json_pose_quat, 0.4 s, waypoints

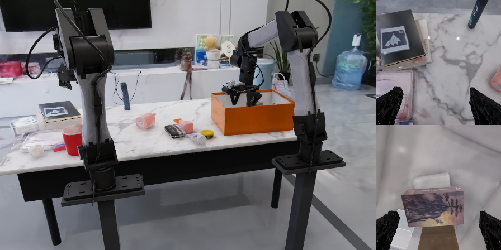R 348 -229 82, -3 11 -99, 95 31 0, 94. L 364 377 202, 70 0 -71, 0 -100 1, 79. Camera -694 234 456, 90 -20 -38, -22 -97 -1
{"right": {"position": [0.348, -0.229, 0.082], "rotation": [0.048, -0.587, -0.808, -0.036], "gripper": 0.094}, "left": {"position": [0.364, 0.377, 0.202], "rotation": [0.003, 0.925, 0.003, 0.381], "gripper": 0.079}}

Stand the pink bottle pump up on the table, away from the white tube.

{"right": {"position": [0.341, -0.160, 0.179], "rotation": [0.092, -0.782, -0.614, -0.056]}, "left": {"rotation": [0.002, 0.925, 0.003, 0.381]}}
